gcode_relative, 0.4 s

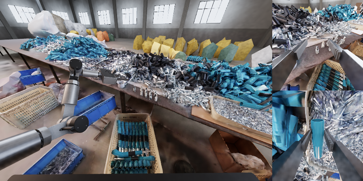R 518 -739 79, 22 9 -97, -90 40 -17, 29. L 750 72 145, 44 -83 -34, -89 -46 0, 49. Base. Camera 137 0 449, 83 -1 -56, -1 -100 1

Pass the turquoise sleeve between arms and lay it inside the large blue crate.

T1 G91 G1 X3.3 Y30.5 Z55.7 A-2.7 B3.2 C7.7 S0.3
T2 G91 G1 X0.0 Y0.0 Z0.0 A0.0 B0.0 C0.0 S50.4
